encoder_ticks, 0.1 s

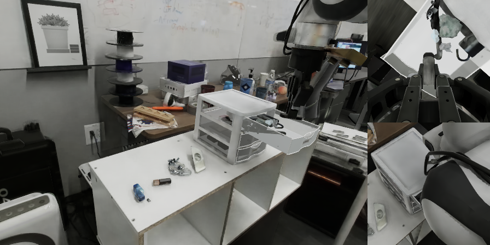R joints -5 3 -3 -126 0 128 -48, 527 -69 195, -1 0 -100, 65 -76 -1, 17. Camera 272 515 393, 70 -59 -40, -61 -79 7
1994,2077,2017,615,2043,3501,1498,17

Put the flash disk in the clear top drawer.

1996,2097,2018,592,2044,3550,1512,0
